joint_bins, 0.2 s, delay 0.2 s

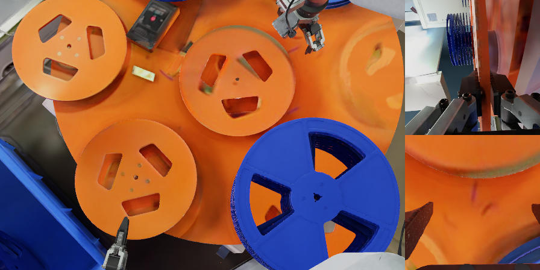R joints -148 -47 71 65 32 -1 -51, 518 -377 70, 0 3 -100, 99 11 0, 100. L joints 62 -40 40 -71 53 1 -62, 325 171 34, 76 -65 -3, -2 2 -100, 8. Camera 178 54 1206, 20 -11 -97, -48 -88 0

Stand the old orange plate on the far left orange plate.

128 128 128 128 128 128 128 255 130 133 126 119 127 132 124 0
